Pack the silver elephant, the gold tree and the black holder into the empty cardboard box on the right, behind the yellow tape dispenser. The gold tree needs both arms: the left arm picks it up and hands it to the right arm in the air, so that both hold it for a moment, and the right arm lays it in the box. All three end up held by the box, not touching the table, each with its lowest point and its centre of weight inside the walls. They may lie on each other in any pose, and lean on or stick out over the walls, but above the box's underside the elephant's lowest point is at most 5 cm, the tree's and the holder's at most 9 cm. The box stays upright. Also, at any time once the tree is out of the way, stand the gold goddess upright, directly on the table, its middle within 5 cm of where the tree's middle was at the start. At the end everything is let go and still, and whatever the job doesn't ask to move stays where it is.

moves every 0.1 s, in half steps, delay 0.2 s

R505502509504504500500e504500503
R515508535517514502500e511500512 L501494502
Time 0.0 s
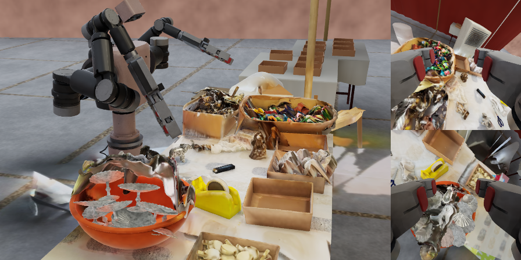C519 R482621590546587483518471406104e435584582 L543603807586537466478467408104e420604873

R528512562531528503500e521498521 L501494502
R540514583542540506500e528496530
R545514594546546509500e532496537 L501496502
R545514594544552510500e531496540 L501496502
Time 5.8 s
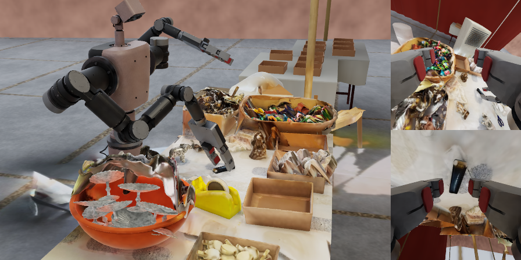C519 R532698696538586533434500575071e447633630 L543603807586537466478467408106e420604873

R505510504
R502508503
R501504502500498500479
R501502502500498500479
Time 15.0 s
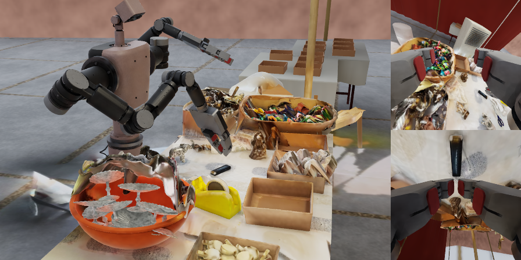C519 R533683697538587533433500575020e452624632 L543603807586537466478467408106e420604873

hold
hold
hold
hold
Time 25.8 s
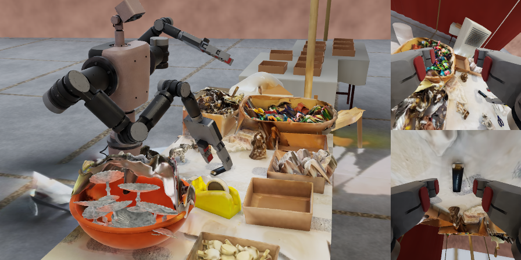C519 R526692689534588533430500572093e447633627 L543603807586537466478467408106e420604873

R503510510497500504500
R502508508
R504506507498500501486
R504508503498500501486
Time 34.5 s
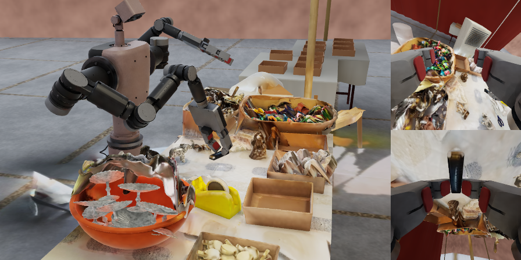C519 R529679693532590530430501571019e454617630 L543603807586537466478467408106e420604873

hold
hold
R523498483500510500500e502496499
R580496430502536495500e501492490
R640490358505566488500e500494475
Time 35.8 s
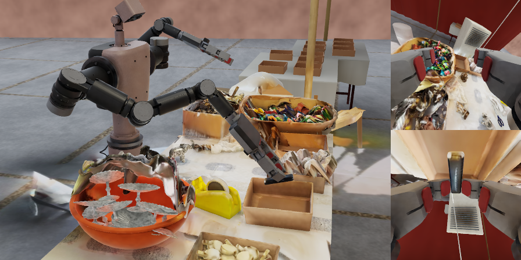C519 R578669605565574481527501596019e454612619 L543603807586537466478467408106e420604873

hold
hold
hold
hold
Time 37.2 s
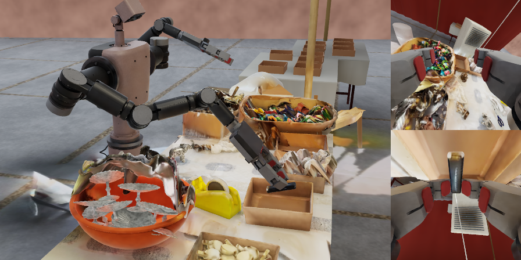C519 R579676605566573481528500596019e453616619 L543603807586537466478467408106e420604873

R499524498
R497518499
R500518500e500500491
R500524500e498502492
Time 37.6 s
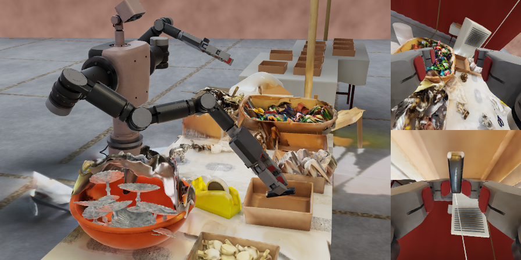C519 R579681605565573481528500596019e452618618 L543603807586537466478467408106e420604873

R498516497
R500518500
R502524499
R499518498
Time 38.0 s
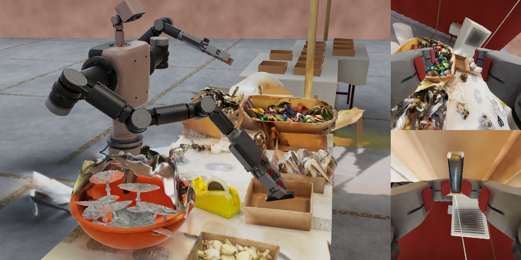C519 R579684605566573481528500596020e452619617 L543603807586537466478467408106e420604873

R500514500
R500520500
R497520499
R498518501
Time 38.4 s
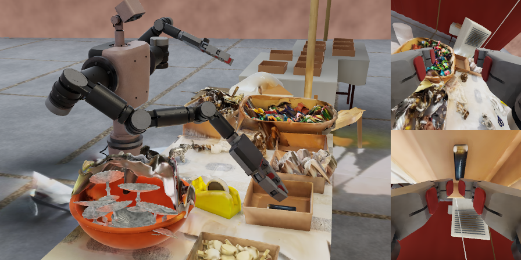C519 R579688604566573481528500596019e452620618 L543603807586537466478467408106e420604873

R500514500
R500512500
R500504500500500500538
R500498500500500500538
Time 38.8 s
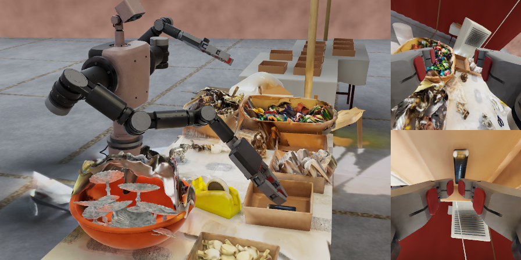C519 R579691604566573481528500596019e451621618 L543603807586537466478467408106e420604873

R500494500500498500512
R500494500
R500496500
R500496500
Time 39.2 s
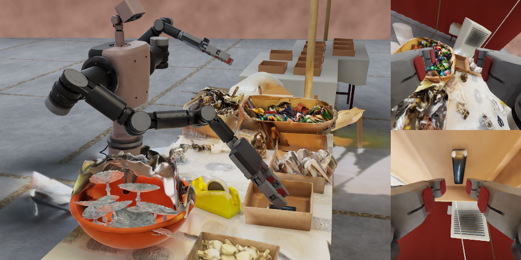C519 R579691605566573481528500596057e451621618 L543603807586537466478467408106e420604873

R500484500
R500474500
R502482499
R502484499500500500516
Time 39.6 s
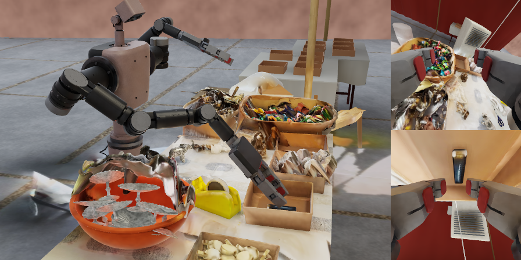C519 R579688605566573481528500596057e452620618 L543603807586537466478467408106e420604873

R500476500500500500516
R500482500
R500482500500500500513
R500476500500500500514
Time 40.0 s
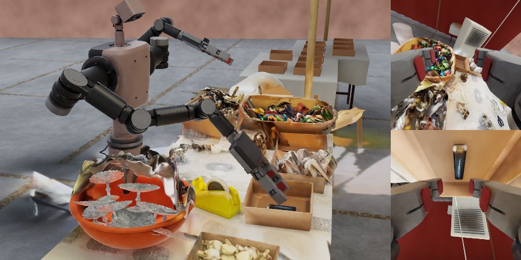C519 R579684605566573481527500596073e452619617 L543603807586537466478467408106e420604873

R502482499
R502482499500500500519
R500476500498500501519
R502482499500500500506
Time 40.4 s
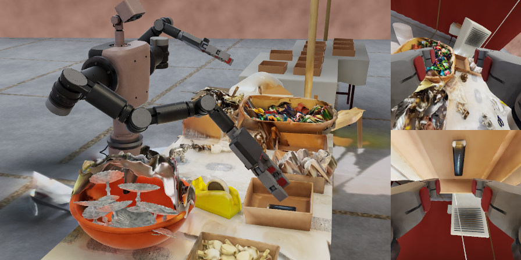C519 R579680605566573481528500596098e452617617 L543603807586537466478467408106e420604873

R501494502
hold
hold
hold
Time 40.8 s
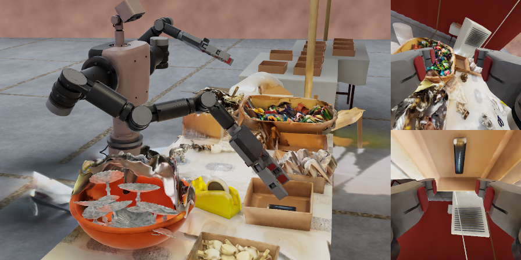C519 R579678605565573481528500596106e453616617 L543603807586537466478467408106e420603873

L498502501e499498498
L497506502497498504500e494492497
L495510503498496508500e488480495
L490516503497496511500e482468492
L489520504496496514500e476464486
L487522505494492517500e474450482
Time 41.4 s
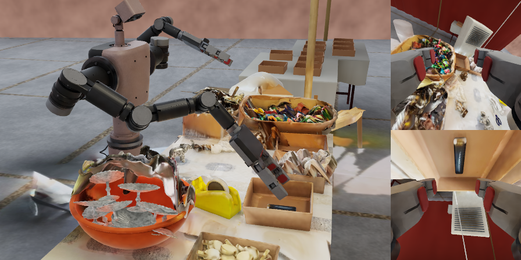C519 R579678605565573481528500596106e453616617 L542605808585541467482464408106e417599872

L484524504493490520500e474440478
L484524504496490521500e473430472
L486524503497488523500e477420467
L486524499496488525500e482412460
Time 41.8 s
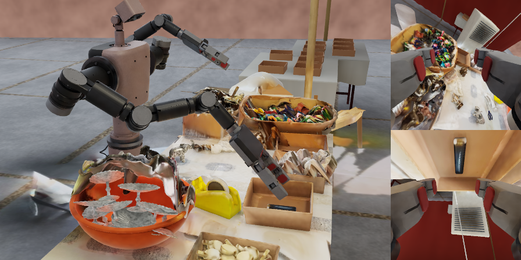C519 R579678605565573481528500596106e453616617 L538610808581551470493458409106e412587867

L486524496498486524500e490408453
L490524494499486523500e498404446
L493526488500486525500e509400438
L496528481501486527500e521396431
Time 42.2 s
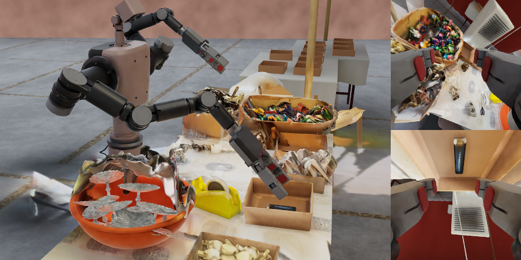C519 R579678605565573481528500596106e453616617 L536614807573564476510456411106e410568857

L499532473505488525500e532400425
L500538468506488524500e542410419
L500546459505488525500e553416413
L502554451506490524500e564424409
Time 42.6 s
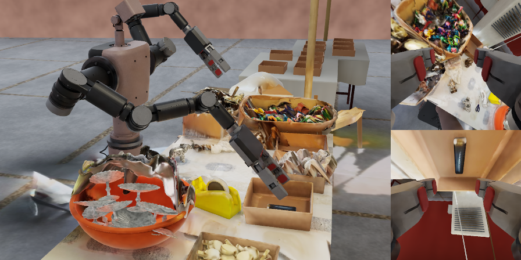C519 R579678605565573481528500596106e453616617 L535620802562577484527461412106e417548842

L499564445507494526500e571436405
L494572439507496526500e577448404
L490582437509496525500e580462405
L481590433507498526500e583474406
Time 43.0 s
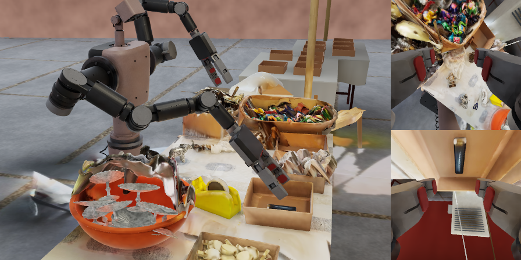C519 R579678605565573481528500596106e453616617 L535632790548587491538470413106e431534823

L469596432507498526500e580488410
L461600435507498526500e577500411
L452604435506500527500e572508416
L443602443505502525500e567516426
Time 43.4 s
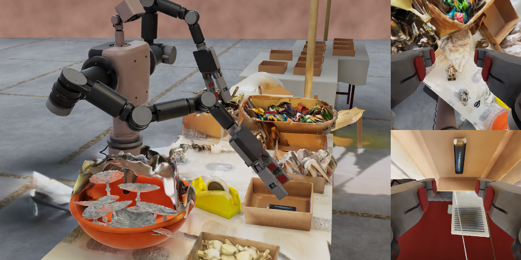C519 R579678605565573481528500596106e453616617 L530652775531595496544482412106e447531804

L439594447504502523500e557522434
L434588452504500523500e551526440
L432580456503500521500e545528445
L437568464503500517500e535526455
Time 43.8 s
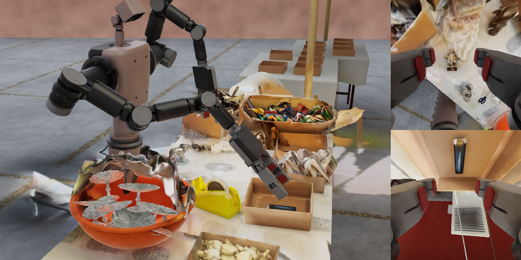C519 R579678605565573481528500596106e453616617 L518672763514599499546492412106e459534790

L442558470502500515500e527524462
L449546478502500512500e522522469
L462532485503500510500e516516480
L479518491501502506500e509510488
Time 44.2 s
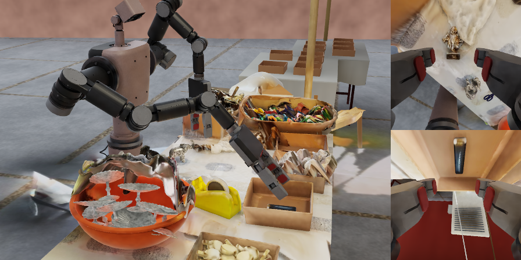C519 R579678605565573481528500596106e453616617 L505684756502600500547499412106e466539781

L494506497e502504495
hold
hold
hold
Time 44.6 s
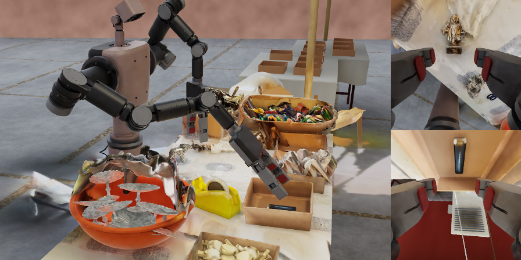C519 R579678605565573481528500596106e453616617 L503687754500600500546500411106e468541779

hold
L503510505500500500496
L506522506
L504526507500498500494
L504526507
L503528505500498500496
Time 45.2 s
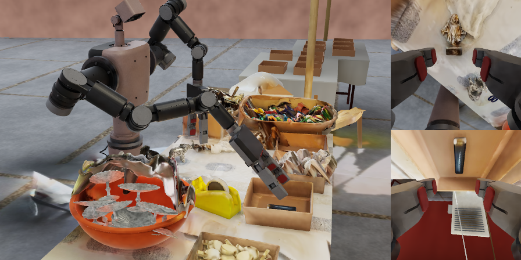C519 R579678605565573481528500596106e453616617 L503690755500600500546500411090e471542779

L503528505500500500493e531510503
L500526504500500500496e531510503
L500526500498500501495
L497522499
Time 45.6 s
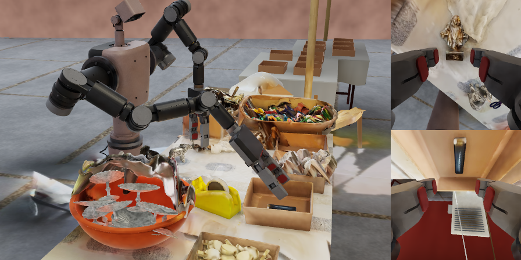C519 R579678605565573481528500596106e453616617 L505696757501600500547500412077e476544778

L498518501
L500514500501500502496
L498510501
L500506500500500500479
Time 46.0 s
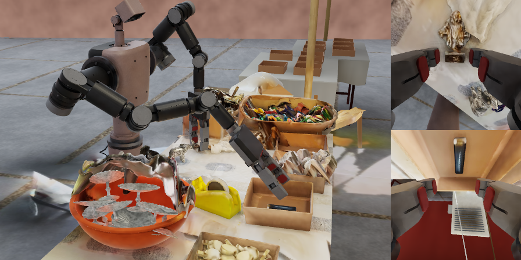C519 R579678605565573481528500596106e453616617 L504700756499600500547500412075e480545778

L500502500500500500483
hold
L500502500500500500494
L500504500500500500491
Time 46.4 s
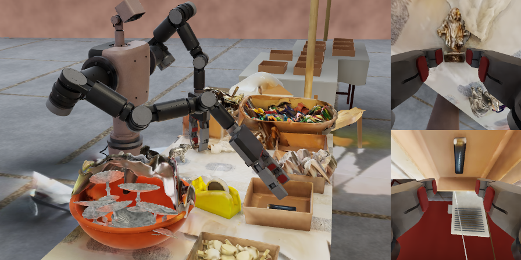C519 R579678605565573481528500596106e453616617 L504701756499600500547500412056e481546778

hold
L500502500
L500504500
hold
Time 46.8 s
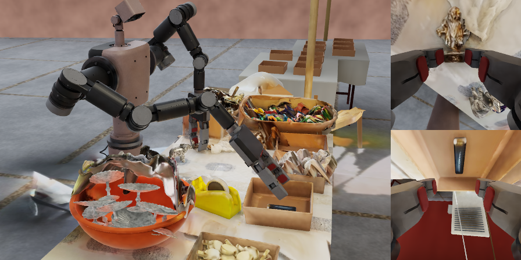C519 R579678605565573481528500596106e453616617 L504701756499600500547500412046e481546778

hold
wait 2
L500490500
L500478500
L502474499
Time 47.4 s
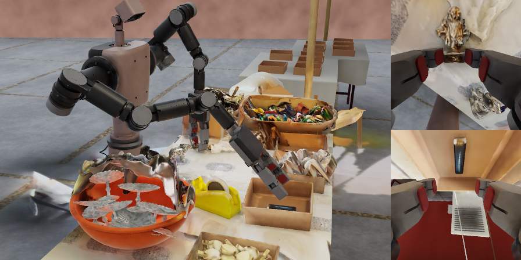C519 R579678605565573481528500596106e453616617 L504701756499600500547500412046e480546778

L502476499
L503476501
L503476501
L502476499
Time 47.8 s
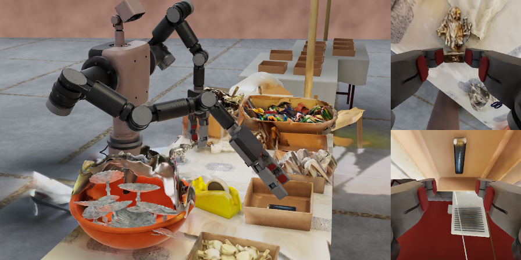C519 R579678605565573481528500596106e453616617 L504696756499600500547500412046e477543779

L502476499
L502474499
L502474499
L503486501
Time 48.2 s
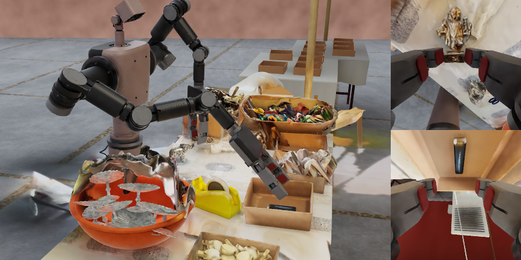C519 R579678605565573481528500596106e453616617 L503690756499600500547500412046e474541780

hold
hold
hold
Le497500499
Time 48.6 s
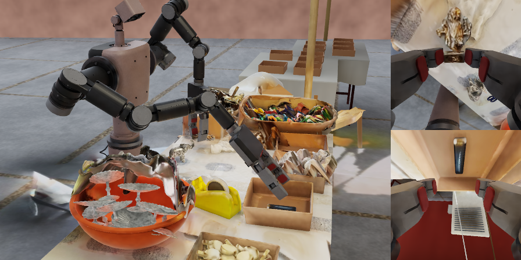C519 R579678605565573481528500596106e453616617 L504689756499600500547500412046e472540781

L498502505503506498500e497500499
L498504513505514497500e500498500
L495506516506522499500e501498502
L496506521510526497500e503500501
L499506523510532494500e504498503
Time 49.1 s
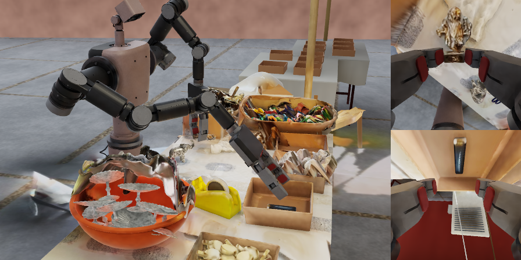C519 R579678605565573481528500596106e453616617 L504689759501600504538503408046e472540781

L503504521510538494500e504498503
L511502519510542494500e505500502
L516502516512548493500e505500502
L521500509511550491500e508500502
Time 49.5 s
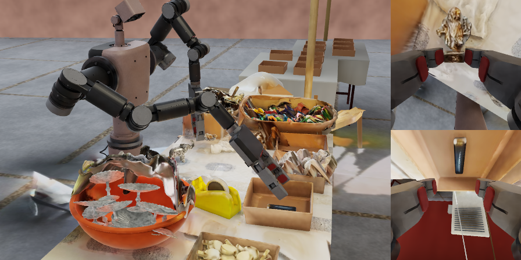C519 R579678605565573481528500596106e453616617 L505690764508599511511510401046e473540781

L528496501510552490500e506498503
L532494491509554491500e506498503
L538492479508556489500e509498504
L542490468507556487500e509500504
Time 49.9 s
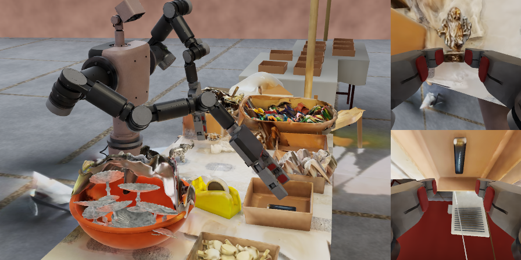C519 R579678605565573481528500596106e453616617 L512689765520597514473519406046e474540782

L540486457504556486500e506498503
L540484448503556485500e507498505
L539482442503554485500e509500504
L534478430501554486500e509500504
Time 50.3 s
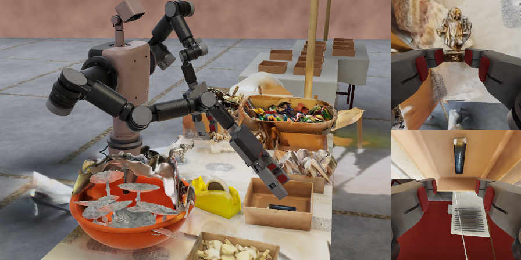C519 R579678605565573481528500596106e453616617 L521687757535593506439528426046e476539783

L530476426501552486500e507500505
L522476428501546486500e506500503
L518474426499544487500e506500503
L513474429498540488500e507500505
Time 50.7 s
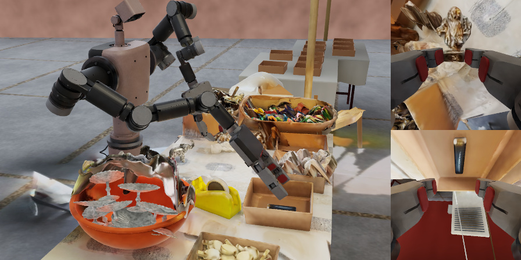C519 R579678605565573481528500596106e453616617 L528681741545589491419537454046e477539784

L510476440498532488500e506500503
L506480444499528489500e504500503
L502484455498524492500e504500503
L500486468499516494500e502498503
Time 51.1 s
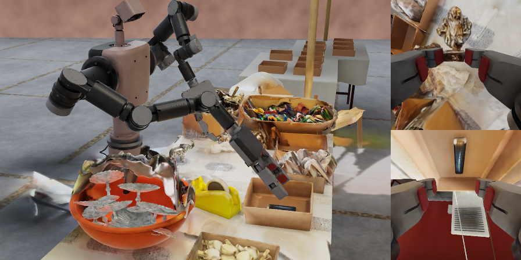C519 R579678605565573481528500596106e453616617 L531676727549584478413544476046e479539785

L499492482499508498500e501500502
L499498494e501500502
hold
hold
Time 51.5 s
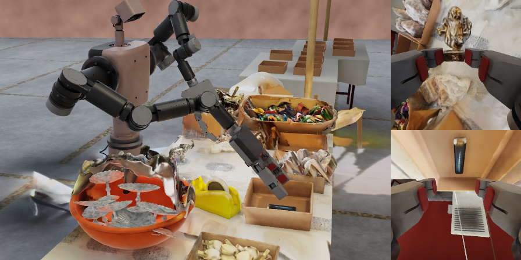C519 R579678605565573481528500596106e453616617 L531674722548583472412545483046e479539785

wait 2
R500500504498498501500e500500500
R501496513498494501500e500498500
R501488527497488502500e502496499
R502482540495480503500e502492499
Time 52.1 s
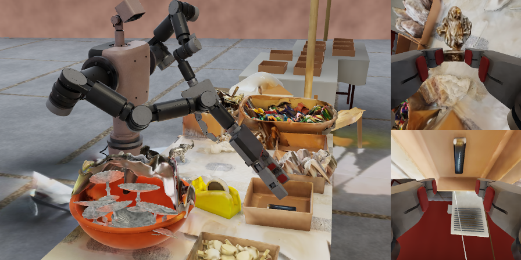C519 R579678606565574482526501597106e453615617 L531674722548583473412545483046e479539785

R500478553493474504500e502490499
R496474566491470505500e504488500
R494470579489464504500e504484500
R491468587489458504500e503484498
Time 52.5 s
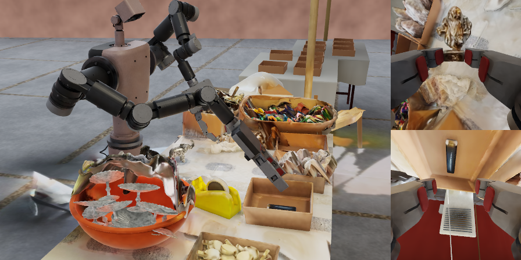C519 R578674617565575490507507599106e454613617 L531674722548583473412545483046e479539785

R485466596486452503500e503482498
R476464605485450502500e503482498
R467466610485446502500e504480500
R460468609483444503500e505476502
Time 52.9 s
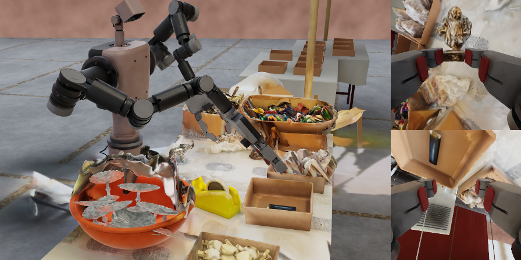C519 R575667639564577505472517594106e455609617 L531674722548583473412545483046e479539785

R452466611482442501500e504474503
R444468609480438497500e502478499
R436472607482438496500e502480499
R428476600482438496500e502478499
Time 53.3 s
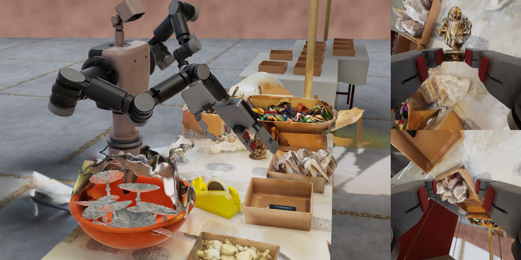C519 R564660663557579522433529569106e455604617 L531674722548583473412545483046e479539785

R422478594482440496500e503478501
R420482582482442496500e501480502
R423486571485444494500e500482500
R425488562487448493500e501484497
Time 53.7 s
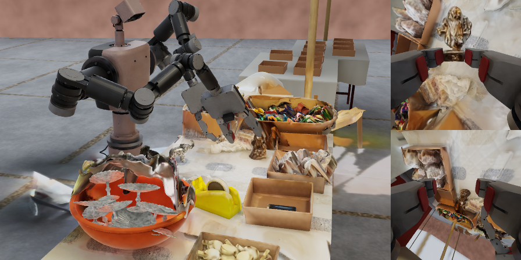C519 R548656683545582535411538527106e456600617 L531674722548583473412545483046e479539785

R432492550485456494500e501484502
R437494540488462495500e502486503
R450496530494470497500e500492500
R464498522495478498500e501492502
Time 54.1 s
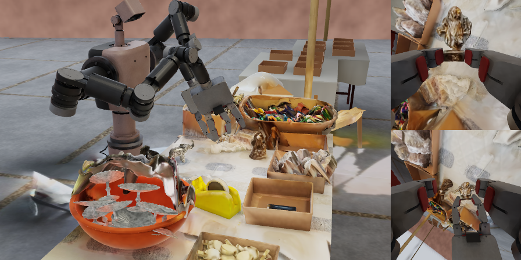C519 R532654695535584541410542491106e456597617 L531674722548583473412545483046e479539785

R479500512496488497500e501494502
R493500504e500498500
hold
hold
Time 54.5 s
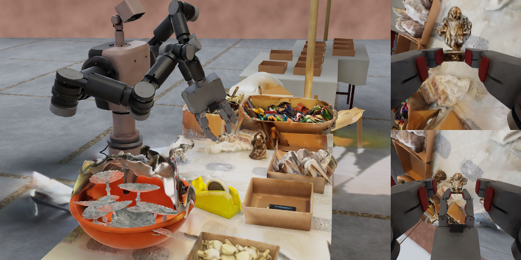C519 R527654698532585543412544480106e456595618 L531674722548583473412545483046e479539785

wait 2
R503510505
R505520509
R503516505
R504516507e504524523
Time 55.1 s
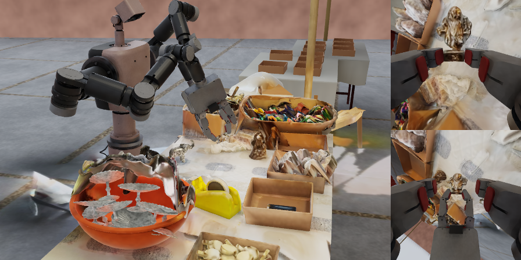C519 R528656698532585542412543480106e456597618 L531674722548583473412545483046e479539785

R506520510e502528529
R501514511
R502514508
R506520510499500503500
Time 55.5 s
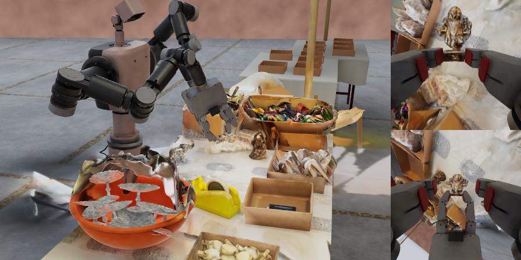C519 R529659700532585542412543480106e456601621 L531674722548583473412545483046e479539785

R504516507e502512520 Le513504502
R505514509e500520516 Le515504503
R505520513
R502514508
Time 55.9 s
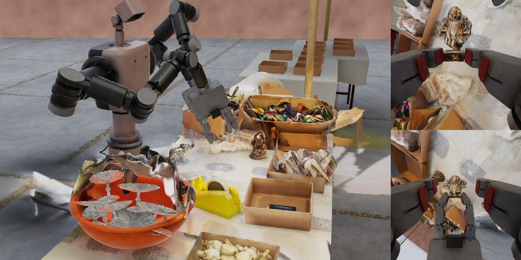C519 R530663701531585542411542480106e457603624 L531674723548583473413545483046e480539786

R502516508
R506522510
R504516507
R504514507
